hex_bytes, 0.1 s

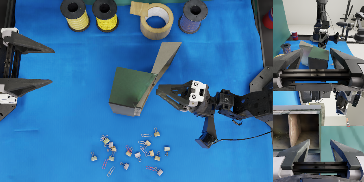R 78 607 141, -98 1 21, -1 -100 1, 44. L -174 474 163, 100 -1 0, 0 -3 -100, 61. Camera 781, 2 97 23, 100 -2 0

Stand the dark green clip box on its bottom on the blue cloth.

80B80B85380080080047D800800800800800800000
